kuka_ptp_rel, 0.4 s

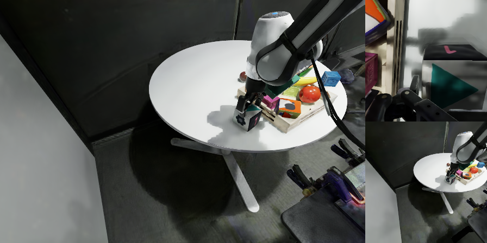R joints 13 29 0 -127 0 156 1, 529 115 66, -1 0 -100, -20 98 0, 88. Camera 148 550 571, 65 -25 -71, -43 -90 -8

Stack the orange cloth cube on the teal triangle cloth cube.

PTP_REL {A1 -4.35, A2 -9.05, A3 0.90, A4 -5.54, A5 -0.86, A6 -2.94, A7 -10.08}
